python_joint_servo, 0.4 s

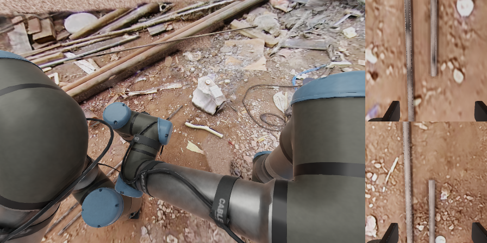R joints -13 -105 -109 -54 91 117, 251 213 104, 0 0 -100, -65 -76 0, 87. L joints 54 -69 -143 -57 89 184, -149 559 106, 0 0 -100, -65 -76 0, 88. Camera 80 9 776, 40 3 -92, 4 -100 -2
right.servo_j([-0.233, -1.828, -1.907, -0.951, 1.587, 2.049])
right.gripper.move(0.087)
left.servo_j([0.937, -1.201, -2.491, -0.997, 1.554, 3.219])
left.gripper.move(0.088)

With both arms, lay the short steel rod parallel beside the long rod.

finish()
